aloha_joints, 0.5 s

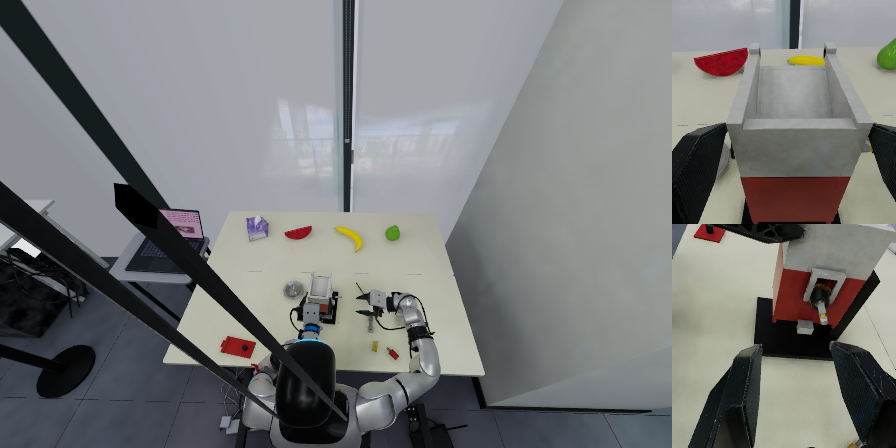R joints -47 -62 30 19 46 -6 74, 308 -121 152, 15 91 -39, 98 -8 20, 41. L joints -39 19 -35 -41 -61 50 80, 318 24 174, 98 -9 -16, -9 -100 0, 81. Camera -76 -66 1005, 67 3 -74, 1 -100 -3
[-0.689, 0.337, -0.605, -0.719, -1.058, 0.868, 1.392, 0.99, -0.825, -1.082, 0.530, 0.336, 0.799, -0.099, 1.287, 0.50]

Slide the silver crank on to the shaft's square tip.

[-0.213, 0.799, 0.066, -0.976, -1.228, 0.741, 0.602, 0.74, -0.970, -1.148, 0.661, 0.247, 0.376, -0.321, 1.374, 0.49]
